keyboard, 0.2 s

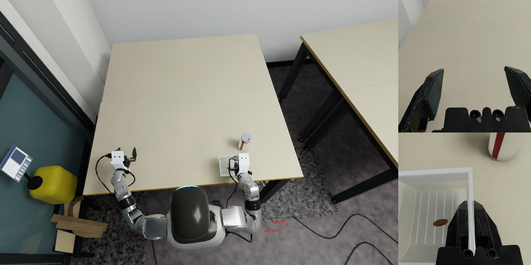R 169 1041 420, -9 59 80, 99 9 5, 5. L -378 950 463, -1 16 99, 100 -2 1, 71. Camera 1099, -2 86 50, 100 2 0

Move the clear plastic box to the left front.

R> d1 x5 L> z2
